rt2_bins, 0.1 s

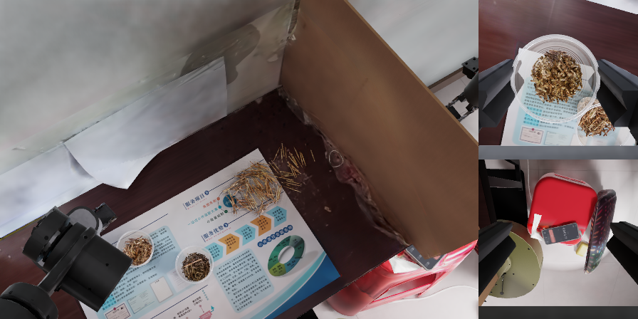R 398 -419 129, 0 1 -100, 0 -100 -1, 78. L 555 255 89, 25 6 -97, 24 -97 0, 60. Camera 266 117 972, 29 -18 -94, -51 -86 0

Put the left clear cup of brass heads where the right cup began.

0 128 128 128 128 128 128 0 131 115 130 127 128 124 59
